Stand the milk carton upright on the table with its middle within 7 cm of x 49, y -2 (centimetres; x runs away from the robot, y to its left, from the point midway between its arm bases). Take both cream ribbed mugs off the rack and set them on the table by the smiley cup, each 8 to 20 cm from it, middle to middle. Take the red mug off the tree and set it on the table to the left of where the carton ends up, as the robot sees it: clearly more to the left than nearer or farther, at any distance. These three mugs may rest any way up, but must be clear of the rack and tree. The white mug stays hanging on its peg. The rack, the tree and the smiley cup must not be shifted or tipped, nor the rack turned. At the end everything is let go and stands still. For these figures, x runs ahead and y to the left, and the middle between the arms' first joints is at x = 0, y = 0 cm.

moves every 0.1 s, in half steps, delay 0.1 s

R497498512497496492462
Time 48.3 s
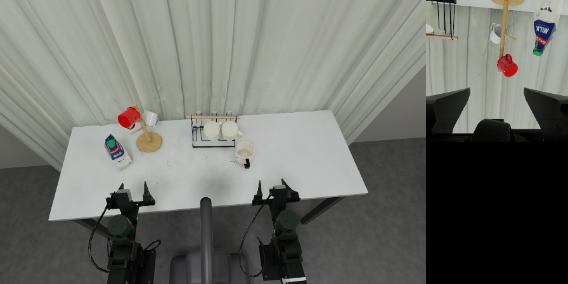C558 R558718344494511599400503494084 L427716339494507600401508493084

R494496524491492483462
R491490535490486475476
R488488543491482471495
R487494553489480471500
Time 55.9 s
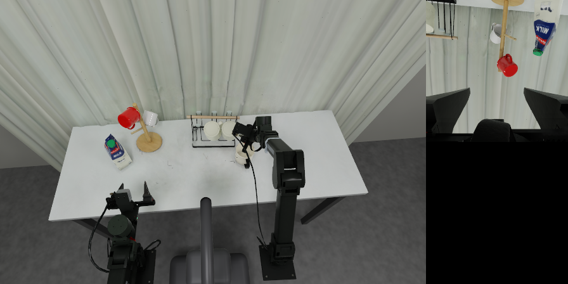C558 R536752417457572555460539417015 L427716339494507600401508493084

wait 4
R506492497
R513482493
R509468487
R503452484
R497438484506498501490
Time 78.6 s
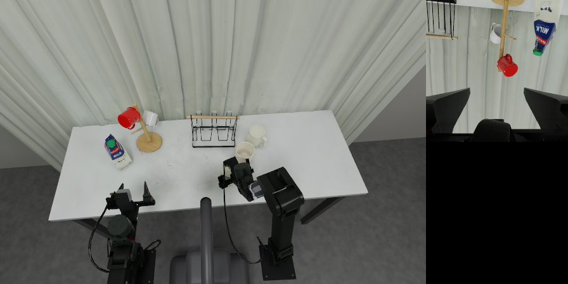C558 R522767373471572562409499459083 L427716339494507600401508493084

R497492508
R497492508
R497492508
R497494506
R507476487
R515460469
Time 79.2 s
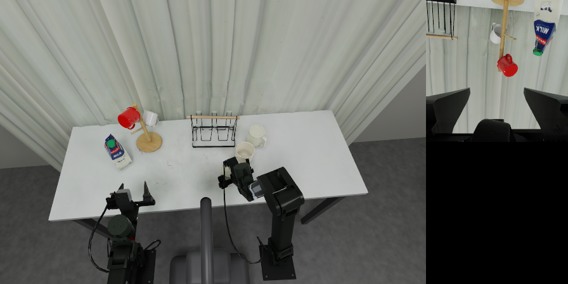C558 R522766372470572563409499458083 L427716339494507600401508493084

R520444458
R522438452
R515464467
R508496483
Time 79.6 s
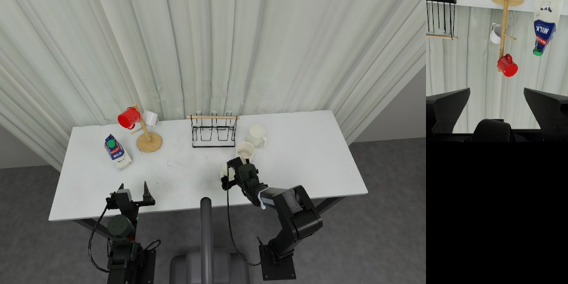C558 R524754367469570565409499458083 L427716339494507600401508493084

R505512490494500495500
R503506494
R504504496
R502504498
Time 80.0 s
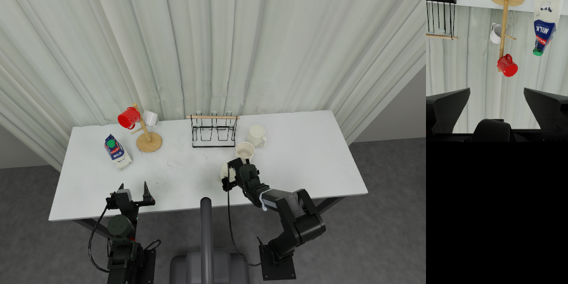C558 R525754365470571563409499458083 L427716339494507600401508493084

R502502498
hold
hold
hold
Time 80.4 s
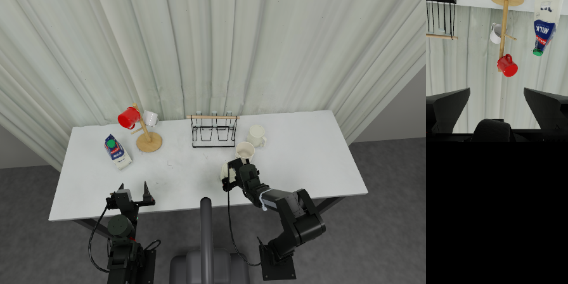C558 R525755365470572563409499458083 L427716339494507600401508493084

hold
R512486495506506503500 L486504517496492496500
R525472488510510503500 L475508534491484493500
R535458487514512503500 L462506547489476491500
R541454486516516505500 L453500556489472491500
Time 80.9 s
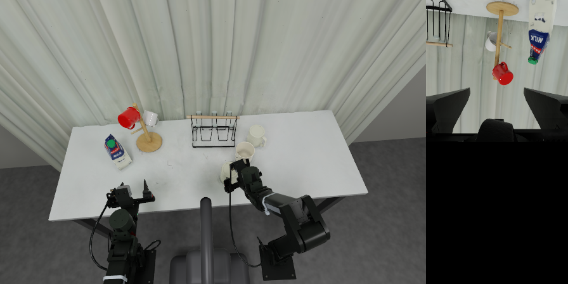C558 R528751363472569567408501461083 L425720343488516598401510487084

R527472490510512503500 L469494537497480494500
R527474488510512503500 L469496537496480496500
R536466483512514505500 L461508551488478495500
R531468487512512505500 L466508545488482495500
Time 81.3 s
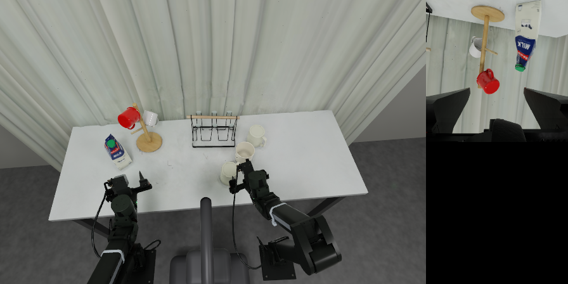C558 R534744361476562575405502468083 L418723351476525594404511473084

R531470487512512503500 L466510545488482495500
R534468483512514503500 L461516553484480495500
R533468487512514505500 L461518551484482497500
R533470487512514505500 L460522549484482497500
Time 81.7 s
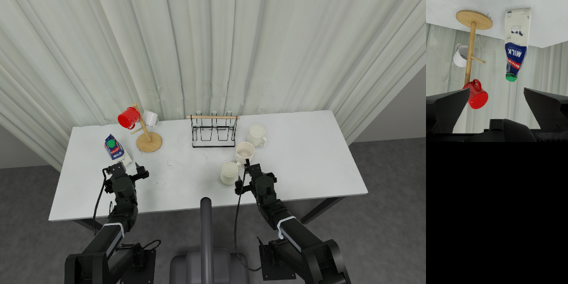C558 R540738358480556581403503474083 L413725359468534588408511462084

R536468483512514505500 L457528550482480496500
R533470485512512503500 L462528547482482496500
R533472485510512503500 L460528547482482496500
R533470485512512503500 L458532546480480498500
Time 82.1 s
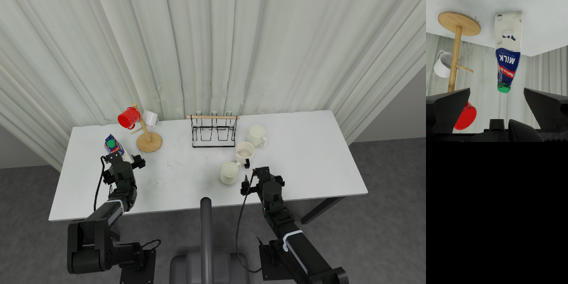C558 R547731355487547587401502484083 L405730371459545579413507451084

R533470485512512503500 L460532543480480498500
R521484492506508503500 L476522524488488499500
R517488493504506502500 L480520518492492499500
R517486491506506503500 L478522520494492499500
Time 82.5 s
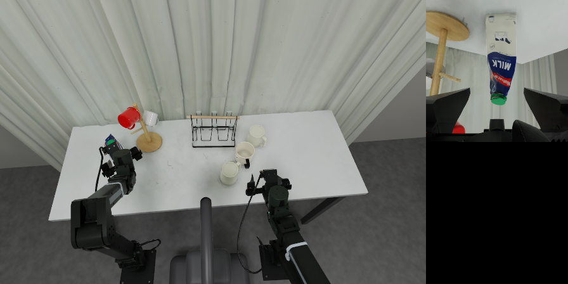C558 R552726353492541591401502490083 L399735378452553570418503443084

R515484491506506503500 L478522520494494499500
R511488493 L480518516496494500500
R510488495504504502500 L485514515496496500500
R508486497 L487512513
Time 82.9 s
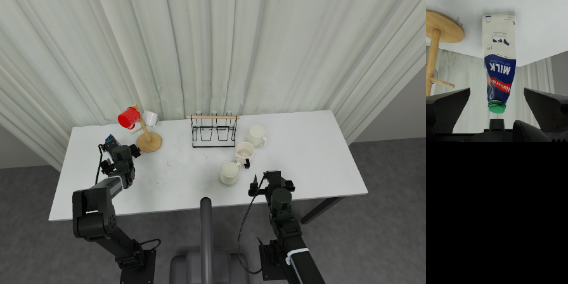C558 R555724351495539592400502494083 L396738382451555567420501440084

R506486499504502500500 L489512511496496500500
R506490497504502500500 L489514509
R506486497 L489514509
R504488498504502502500 L489512509496496500500
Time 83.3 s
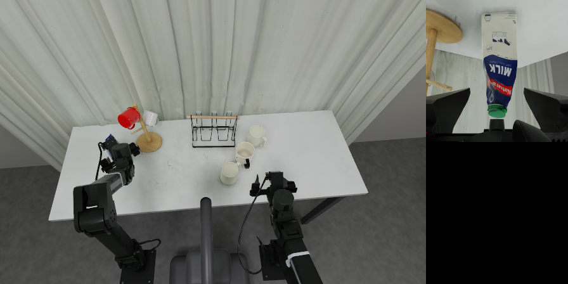C558 R557723351496537593400502495083 L394739384450556566421501439084

R502492500 L493506507
R500492500 L496506500
R498492500 L496508498
R498492502 L496508498
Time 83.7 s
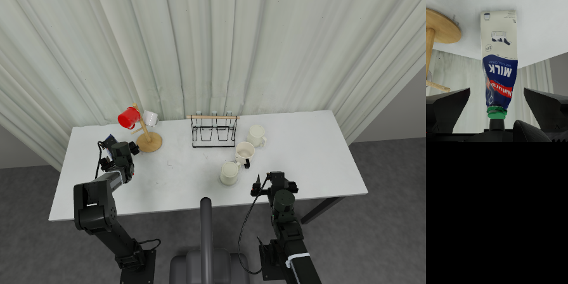C558 R558722351498536593400502497083 L393739385450556565421501439084

R500494502 L496508498
R498492502 L498504500
R498494502
R500496500
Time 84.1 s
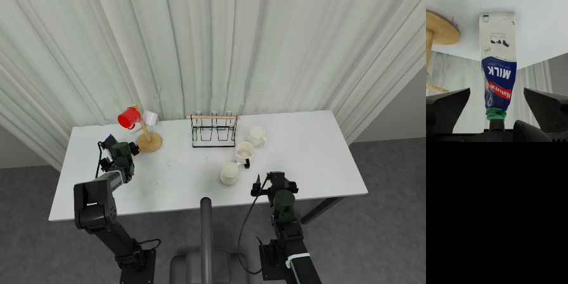C558 R558722351498536593400502497083 L393740385449557564422500438084

hold
hold
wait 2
L489510513502498502500
L480520524
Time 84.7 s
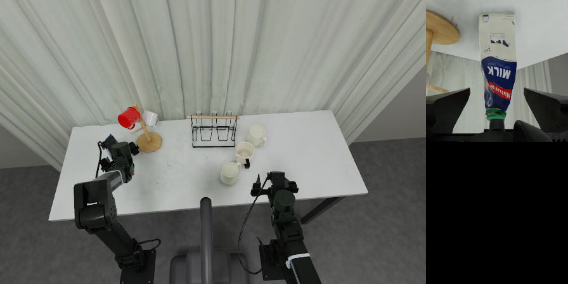C558 R558721351497536593400502497083 L393741385449557564422500438084

L477520528502496502500
L486506519
L489504515
L487506515
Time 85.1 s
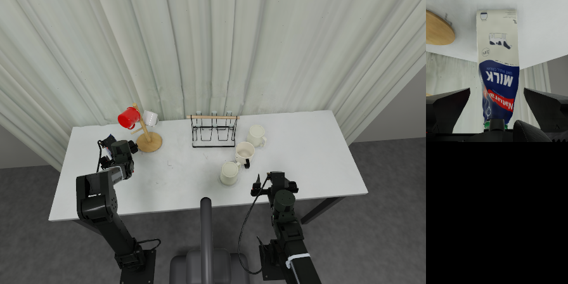C558 R558721351497535593400501497083 L390744389447556563423500436084

L489510513
L491510513
L493508513
L493506513
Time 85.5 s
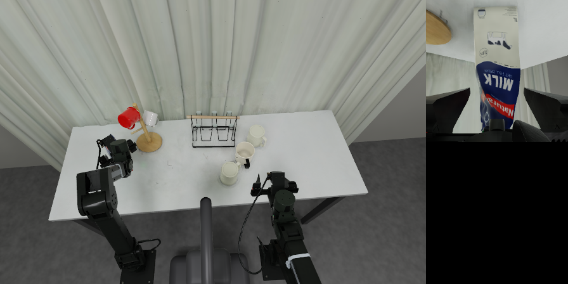C558 R558721351497535593400501497083 L387746391446556563424499435084

L493506513
L495506512
L497502506
hold
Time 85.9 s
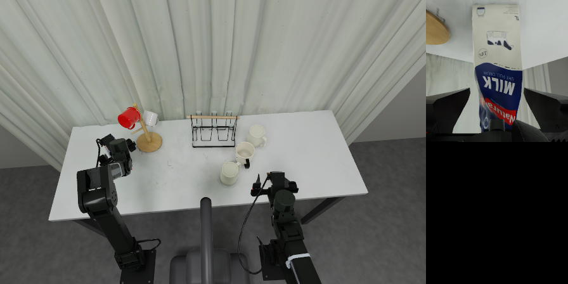C558 R558721351497535593400501497083 L386747393446556563424499435084

hold
hold
L502498504
hold
hold
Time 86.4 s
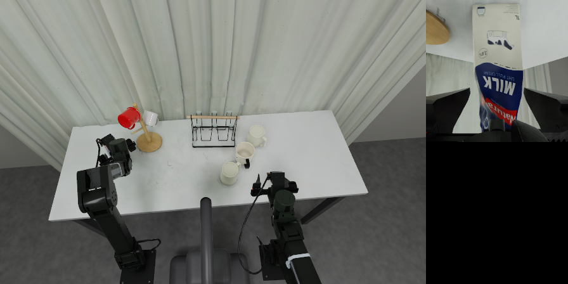C558 R558721351497535593400501497083 L386747393447556563423499436084

hold
hold
L500500500500500500460
L500502500500500500460
L500500500500500500460
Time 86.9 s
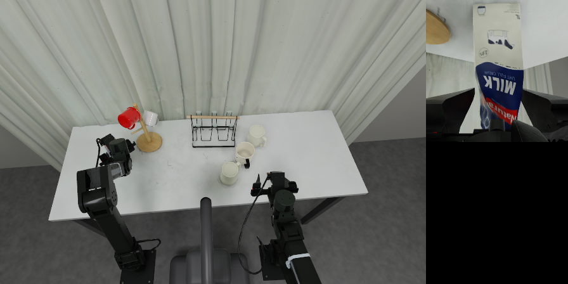C558 R558721351497535593400501497083 L386747393447556564423500436069

L500500500500500500460
L500500500500500500460
L500500500500500500460
hold
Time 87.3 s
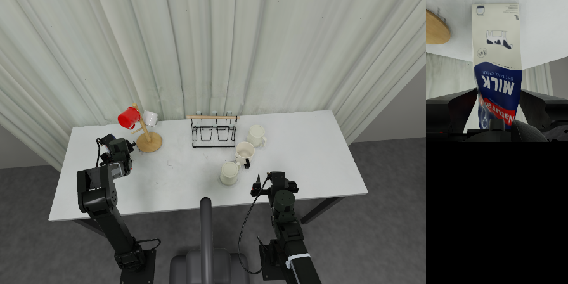C558 R558721351497535593400501497083 L386747393447556564423500436060

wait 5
L500486500
L500472498
L500458498
L500454500
L502472500
